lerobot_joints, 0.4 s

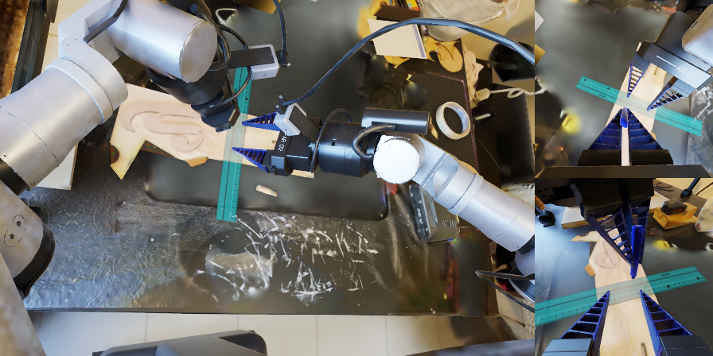R joints -36 -45 54 -86 -89 26 -140, 408 -34 16, 33 74 -59, 92 -40 0, 54. L joints -54 32 -44 -72 77 61 135, 439 -4 59, 8 -60 -80, -98 -18 3, 11. Camera 145 200 692, 24 -37 -90, -9 -93 35
{"right_j1.pos": -36.5, "right_j2.pos": -44.9, "right_j3.pos": 54.1, "right_j4.pos": -86.2, "right_j5.pos": -89.0, "right_j6.pos": 26.3, "right_j7.pos": -140.3, "right_grip.pos": 52, "left_j1.pos": -53.5, "left_j2.pos": 31.9, "left_j3.pos": -44.1, "left_j4.pos": -72.5, "left_j5.pos": 76.8, "left_j6.pos": 61.1, "left_j7.pos": 134.8, "left_grip.pos": 10}

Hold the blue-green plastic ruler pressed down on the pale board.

{"right_j1.pos": -36.6, "right_j2.pos": -44.9, "right_j3.pos": 54.5, "right_j4.pos": -86.1, "right_j5.pos": -88.5, "right_j6.pos": 26.4, "right_j7.pos": -139.7, "right_grip.pos": 52, "left_j1.pos": -48.9, "left_j2.pos": 35.7, "left_j3.pos": -45.1, "left_j4.pos": -82.8, "left_j5.pos": 74.2, "left_j6.pos": 60.9, "left_j7.pos": 129.3, "left_grip.pos": 0}
